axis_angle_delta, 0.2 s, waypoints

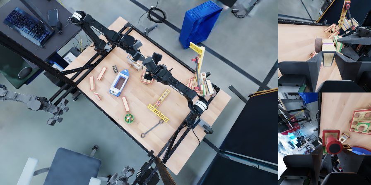R 112 33 218, 48 57 -67, -72 -17 -67, 31. L 110 90 204, 27 -82 -51, -48 -57 67, 31. Camera -271 -193 1109, 18 16 -97, 65 -76 0

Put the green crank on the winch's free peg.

right position: 0.0 0.1 -0.1; rotation: 0.96 0.21 0.18 0.3; gripper: 0.0
left position: 0.0 0.0 0.0; gripper: 0.0
